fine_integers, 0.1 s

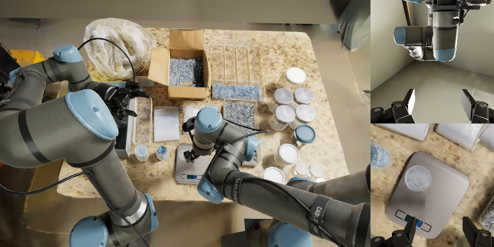R 298 -44 99, 0 1 -100, 44 -90 0, 71. L 364 156 379, -41 -85 32, 90 -44 0, 70. Camera -14 20 1003, 45 0 -89, 2 -100 1
29829,-4380,9854,-30537,-7157,-36,7062,36417,15583,37905,12280,7695,-17205,7033

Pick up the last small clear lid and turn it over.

32524,409,6023,-30358,-7914,-24,7018,36411,15577,37895,12286,7697,-17197,6994
